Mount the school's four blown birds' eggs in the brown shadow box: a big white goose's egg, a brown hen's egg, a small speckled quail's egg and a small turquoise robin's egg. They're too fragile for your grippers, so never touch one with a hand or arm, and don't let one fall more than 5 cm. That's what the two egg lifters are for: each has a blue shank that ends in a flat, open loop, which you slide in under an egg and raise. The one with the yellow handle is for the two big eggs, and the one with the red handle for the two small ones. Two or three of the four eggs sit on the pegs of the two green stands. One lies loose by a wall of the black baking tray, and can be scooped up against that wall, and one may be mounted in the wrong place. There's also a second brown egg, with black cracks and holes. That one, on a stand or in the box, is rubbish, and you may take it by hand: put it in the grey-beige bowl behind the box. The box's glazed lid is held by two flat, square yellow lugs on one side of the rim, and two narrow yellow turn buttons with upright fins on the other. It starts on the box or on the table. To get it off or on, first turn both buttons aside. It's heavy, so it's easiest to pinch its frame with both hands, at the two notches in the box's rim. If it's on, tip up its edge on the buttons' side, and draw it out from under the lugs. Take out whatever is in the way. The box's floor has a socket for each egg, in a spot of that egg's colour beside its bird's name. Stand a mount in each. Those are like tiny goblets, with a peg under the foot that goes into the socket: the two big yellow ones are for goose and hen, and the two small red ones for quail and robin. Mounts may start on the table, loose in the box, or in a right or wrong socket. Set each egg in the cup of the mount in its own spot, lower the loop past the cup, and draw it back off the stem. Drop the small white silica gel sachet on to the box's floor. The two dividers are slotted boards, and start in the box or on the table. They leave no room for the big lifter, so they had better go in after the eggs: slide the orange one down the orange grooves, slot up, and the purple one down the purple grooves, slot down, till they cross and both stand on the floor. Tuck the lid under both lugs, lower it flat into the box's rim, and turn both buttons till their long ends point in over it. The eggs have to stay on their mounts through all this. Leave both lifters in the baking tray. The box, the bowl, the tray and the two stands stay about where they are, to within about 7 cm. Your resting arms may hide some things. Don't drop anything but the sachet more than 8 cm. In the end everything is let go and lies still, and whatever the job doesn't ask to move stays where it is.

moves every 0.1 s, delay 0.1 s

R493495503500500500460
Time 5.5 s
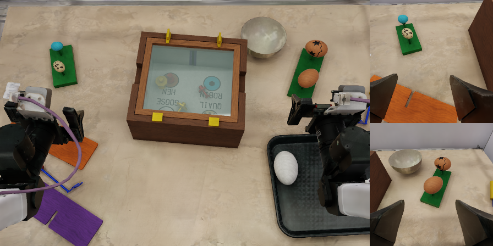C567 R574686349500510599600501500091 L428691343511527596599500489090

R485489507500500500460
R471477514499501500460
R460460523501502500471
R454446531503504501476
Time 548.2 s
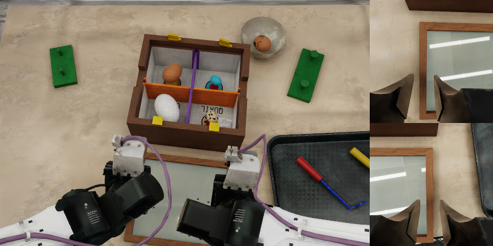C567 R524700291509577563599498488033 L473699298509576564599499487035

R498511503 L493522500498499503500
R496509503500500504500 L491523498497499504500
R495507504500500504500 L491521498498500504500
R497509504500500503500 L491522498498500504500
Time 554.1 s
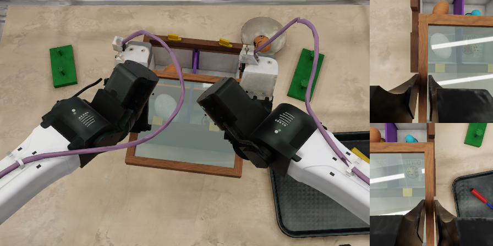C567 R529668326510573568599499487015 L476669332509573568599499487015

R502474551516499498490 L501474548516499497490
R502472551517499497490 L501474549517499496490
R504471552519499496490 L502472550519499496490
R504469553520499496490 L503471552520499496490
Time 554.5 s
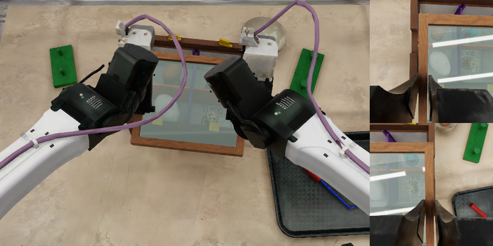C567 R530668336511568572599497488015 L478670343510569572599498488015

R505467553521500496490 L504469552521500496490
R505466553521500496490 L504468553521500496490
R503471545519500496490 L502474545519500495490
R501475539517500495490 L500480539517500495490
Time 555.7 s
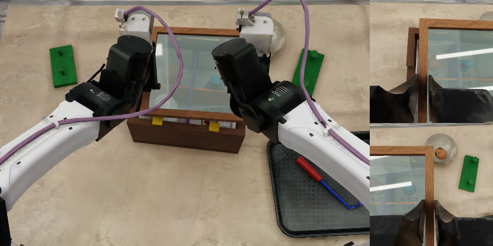C567 R532667354514553583599491489015 L480673360515552584599491488015

R496495508506500498490 L495496508504500500490
R496494508506500498490 L495495507504500500490
R496494508506500499490 L495495507504500500490
R494494508505500499490 L493494507504500500490
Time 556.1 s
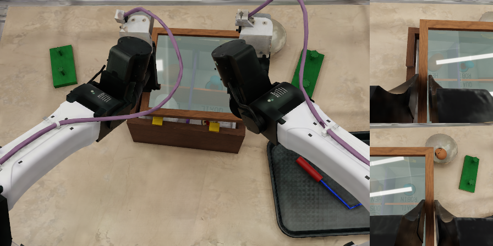C567 R532668354514553584599491489015 L480674360515552584599490488015

R493493507505500499490 L492494507504500500490
R492493506504500499490 L491494506503500500490
R493492505504500499490 L492492505
R493490504503501500490 L492490504503500500490
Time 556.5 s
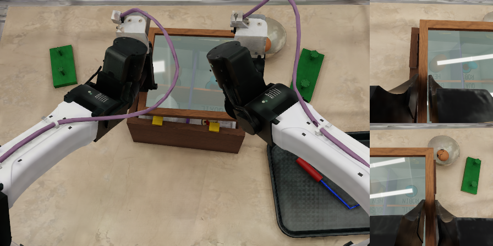C567 R530669355514551585599491489015 L478675361515552584599490488015

R493489504503501500490 L492489504503500500490
R495489504 L493488504504500500490
R496488504 L495487504504500500490
R497487504 L496486503504500500490
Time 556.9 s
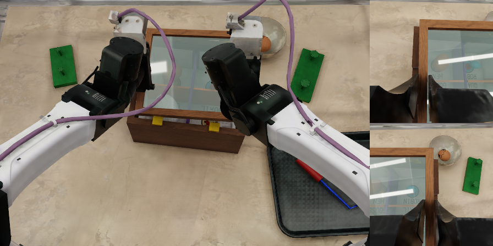C567 R529670355515551585599490489015 L477676361516552584599490488015

R498486504 L496485503504500500490
R498486504 L497485503504500500490
R498486504 L497485503504500500490
R498487504 L497485503504500500490
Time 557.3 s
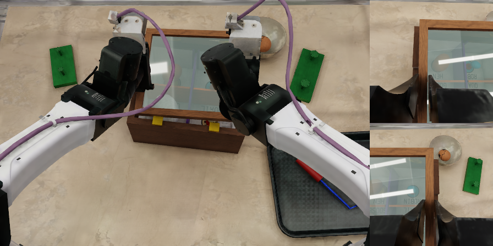C567 R529670355515551585599490489015 L477676362516552584599490488015

R499487503503500501490 L498485502504500500490
R500489503503500501490 L498486502504500500490
R500491503503500501490 L498488502504500500490
R500492503 L499489502503500501490
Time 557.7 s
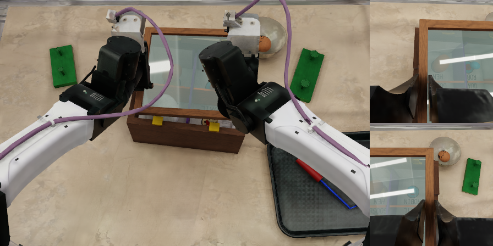C567 R528668355515551585599489489015 L477675362516552584599490488015

R500493502 L499490502
R500495502 L499491501
R500495501 L499492502
R500496501 L499493501
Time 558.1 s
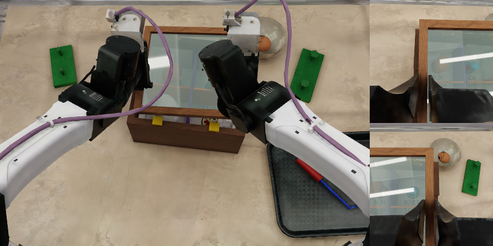C567 R528668356515550585599489489015 L476674362516551584599490488015

R500496501 L500494501
R501497501 L500495501
R501498500 L501496501
R503501499 L503500500
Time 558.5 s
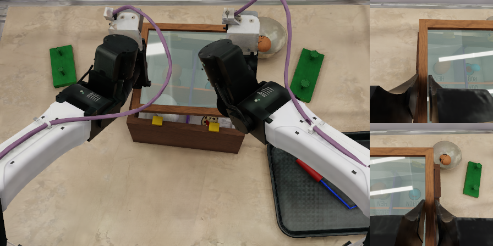C567 R527666356514548586599490489015 L475672362515549586599492488015

R503502498 L505503500
R503502498 L505503500
R503502498 L505503500
R503502498 L505503500
R503503498 L504504500
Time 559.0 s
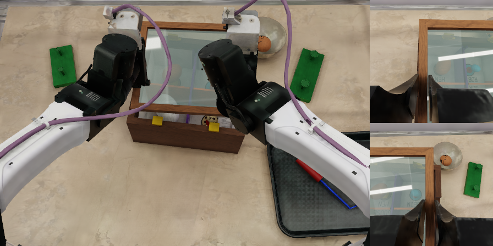C567 R527666356514548587599491489015 L475671362515549586599492488015

R503503498 L504504500
R502504498 L503505499
R502504498 L503505499
R502504499 L503505500
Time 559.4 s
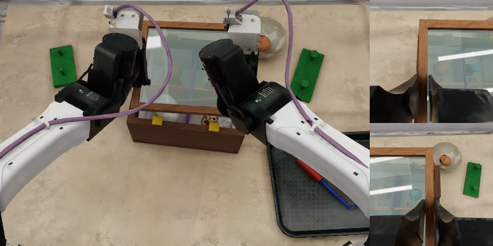C567 R527666356514548587599491489015 L475671362515549586599492487015

R501504499 L502505500
R501503499 L501504500
R500503499 L500503500
R499502500
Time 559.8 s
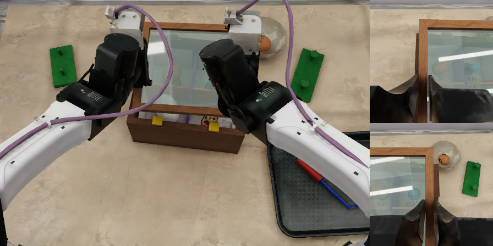C567 R528666356515549586599490488015 L476672362516549586599492487015

R499502500
R501497500502500500490 L502497499503500499490
R503493500505500499490 L505494499505500499490
R505490500508500499490 L506490499508500499490
R505487500510500498490 L505487500511499498490
R504486500512499498490 L503487500512498498490
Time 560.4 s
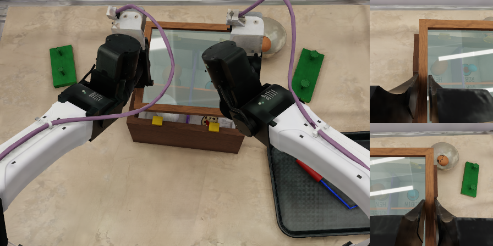C567 R529665355516546587599490487015 L478671362517548586599491486015

R502486501512498498490 L501485499513498499490
R501488501512498499490 L499486498513497499490
R500488502512498499490 L498486497513497500490
R497492503510498500490 L495490497511497501490
